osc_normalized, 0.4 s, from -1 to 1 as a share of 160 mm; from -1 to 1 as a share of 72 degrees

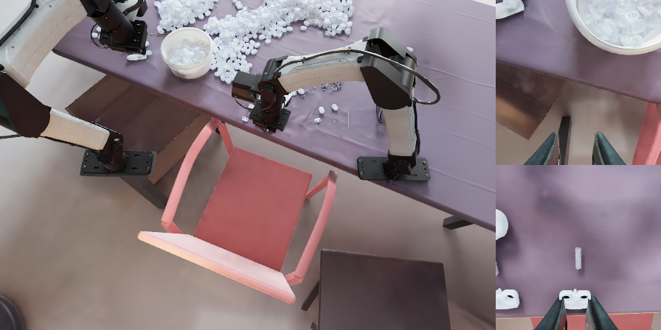R 118 -41 13, -1 -2 -100, -39 -92 2, 15. L 241 312 205, 29 -5 -96, -14 -99 1, 22. Camera -316 11 812, 37 1 -93, 3 -100 0

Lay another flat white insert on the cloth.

[0.004, -0.003, 0.000, 0.000, 0.000, 0.000, 0.81, 0.000, 0.000, 0.000, 0.000, 0.000, 0.000, 0.55]
